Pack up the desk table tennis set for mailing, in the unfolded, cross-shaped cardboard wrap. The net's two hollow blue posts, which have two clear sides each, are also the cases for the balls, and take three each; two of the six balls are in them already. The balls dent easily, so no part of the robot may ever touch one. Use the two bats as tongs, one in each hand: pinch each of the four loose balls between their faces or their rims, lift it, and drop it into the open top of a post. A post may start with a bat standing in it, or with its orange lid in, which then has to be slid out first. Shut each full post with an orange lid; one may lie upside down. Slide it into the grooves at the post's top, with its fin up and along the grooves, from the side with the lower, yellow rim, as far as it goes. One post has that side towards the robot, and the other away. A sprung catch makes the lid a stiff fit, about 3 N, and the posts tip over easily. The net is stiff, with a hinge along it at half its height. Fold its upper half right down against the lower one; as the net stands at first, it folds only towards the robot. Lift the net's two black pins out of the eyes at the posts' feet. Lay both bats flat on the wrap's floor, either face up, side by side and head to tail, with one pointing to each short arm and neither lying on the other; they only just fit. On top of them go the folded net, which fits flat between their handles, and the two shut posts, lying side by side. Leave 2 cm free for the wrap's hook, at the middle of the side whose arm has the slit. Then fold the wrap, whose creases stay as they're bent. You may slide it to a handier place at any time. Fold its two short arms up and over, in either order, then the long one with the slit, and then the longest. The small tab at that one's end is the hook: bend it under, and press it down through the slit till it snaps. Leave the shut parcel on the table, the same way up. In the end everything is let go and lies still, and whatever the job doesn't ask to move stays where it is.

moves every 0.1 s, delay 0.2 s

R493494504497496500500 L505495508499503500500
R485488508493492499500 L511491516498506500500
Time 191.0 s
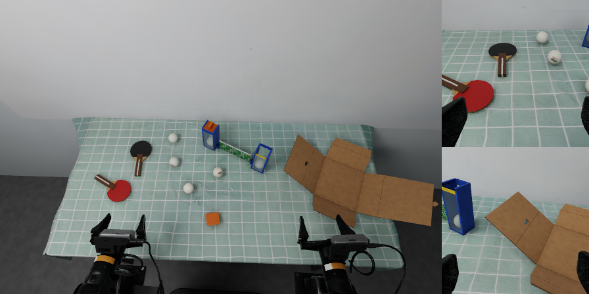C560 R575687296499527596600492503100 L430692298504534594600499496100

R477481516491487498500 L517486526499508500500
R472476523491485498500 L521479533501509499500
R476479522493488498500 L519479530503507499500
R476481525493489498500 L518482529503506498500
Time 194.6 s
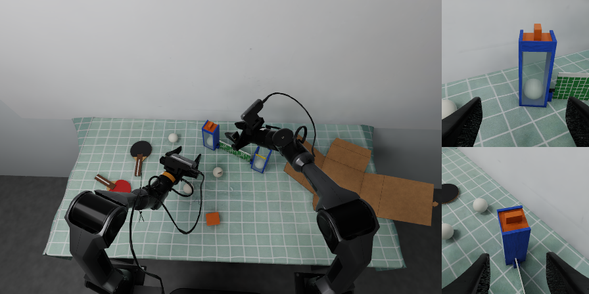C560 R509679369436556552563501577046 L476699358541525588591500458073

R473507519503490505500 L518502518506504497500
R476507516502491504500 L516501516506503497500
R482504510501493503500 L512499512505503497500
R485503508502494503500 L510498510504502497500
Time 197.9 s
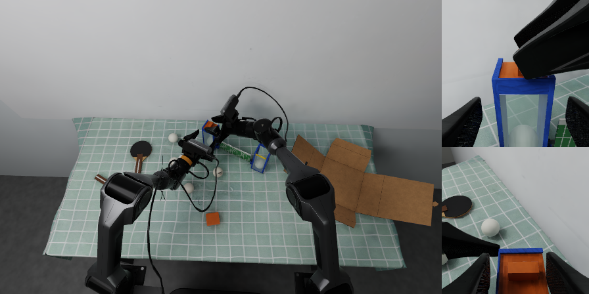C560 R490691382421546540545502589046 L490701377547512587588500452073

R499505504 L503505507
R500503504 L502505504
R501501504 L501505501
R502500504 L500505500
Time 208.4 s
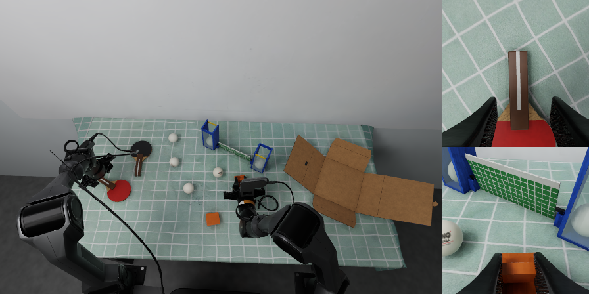C560 R520719340490546588599501511025 L392714340478596515551498586046

L498501497
L498501498
hold
hold
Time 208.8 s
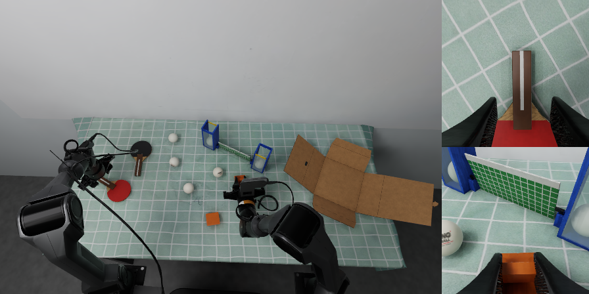C560 R520719340490546588599501511025 L391715339478597513550500587046

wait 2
R499508501 L499509501
R499514502 L498517502
R499513503 L498516503
R498508503 L498516502
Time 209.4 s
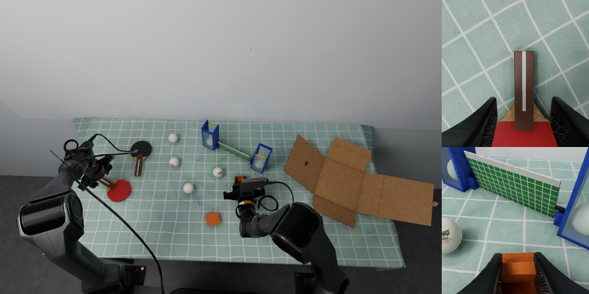C560 R520720340490546588599500512025 L391716339478597512549501587046

R498503504501501503490 L499516500
R498502504502501502490 L500516499
R497501504 L501514499
R498500504 L501512499
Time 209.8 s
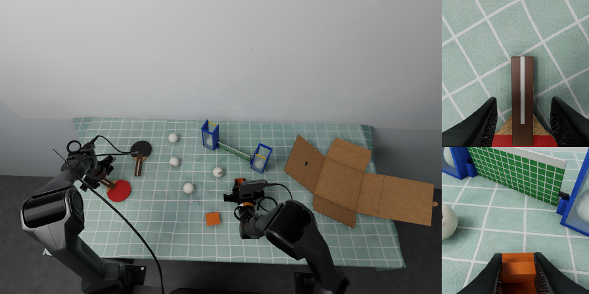C560 R520724340490547588599499512025 L390720340478597512549501587046

R498500503 L501511499
R498499502 L502512498
R498500502 L502512498
R499500502 L502510498
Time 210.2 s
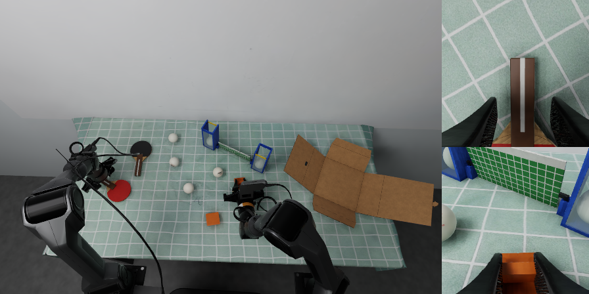C560 R520725340490545589599499512025 L390724340477597512549500587046

R499500502 L502507498
R499499502 L502505498
L502504498
L502503498
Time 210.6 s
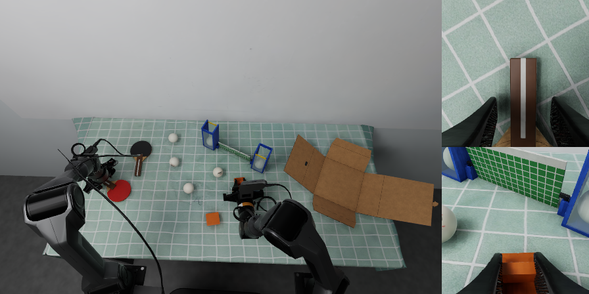C560 R520725340490545589599500511025 L390726340477597512549500587046

L502503498500501499460
L502503498500501499460
L502503498500501499468
L501502498500501500479
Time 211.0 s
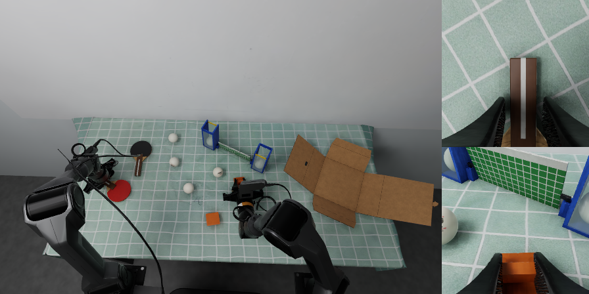C560 R520724341490545589599500511025 L390726340477597512549500587027

L501502498500500500479
L501502498500500499479
L501502498
L501502498
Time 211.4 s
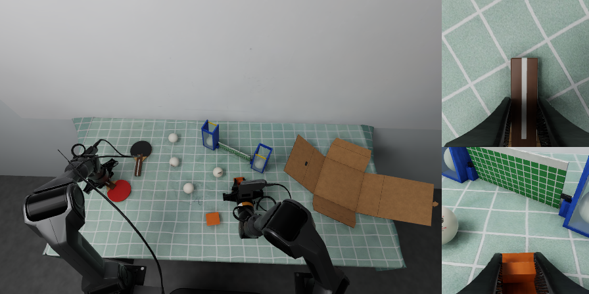C560 R519725341490545589599500511025 L390726340477597513550500587022

L501502498
L501502499
L501502499
L501502498
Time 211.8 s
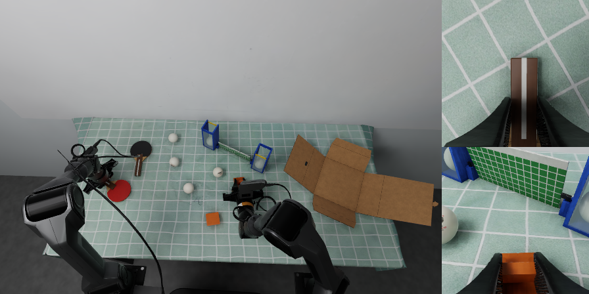C560 R519725341490545589599500512025 L390726340478597514550499587022

L501501499
L501501499
R500500500500500500522 L501501499
R500500500500500500522 L501502499
R500500500500500501518 L501502499
L501501499
L501501499
L501501499
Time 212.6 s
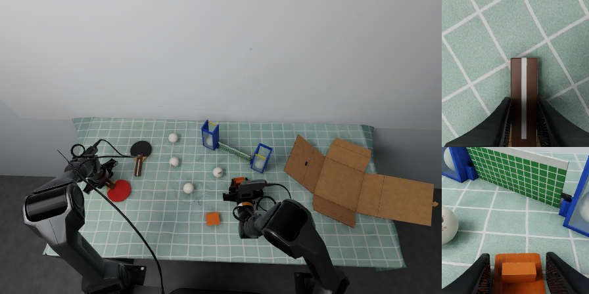C560 R519725341490545589599501511046 L390726340478597514550499587022

L501501499
R500496499 L502487498499502500490
R501493498 L504472497499503500490
R501488497 L511473495498510500490
R502486496 L516475497498517501490
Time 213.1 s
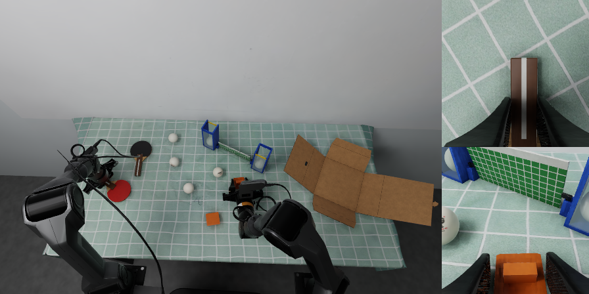C560 R519724341489545589599501511046 L390725340478597513551500586022

R503485495 L520482499498522501490
R504485494 L523487499498525501490
R503485493 L523489497498525501490
R502485493 L523489497498525501490
